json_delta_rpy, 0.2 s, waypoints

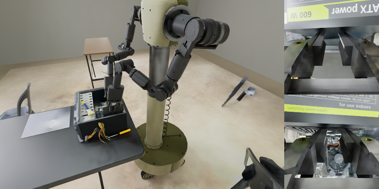R 425 -44 181, 19 56 -81, 98 -5 19, 19. L 426 74 208, 19 -14 -97, -98 5 -19, 20. Base. Camera 501 886 876, -28 -78 -56, -94 34 0

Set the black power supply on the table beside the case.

{"right": {"position": {"x": 3.8, "y": 0.0, "z": 23.7}, "grip": 0.25}, "left": {"position": {"x": 3.9, "y": 1.2, "z": 17.9}, "rotation": {"roll": -3.0, "pitch": -0.3, "yaw": -0.2}, "grip": 0.25}}
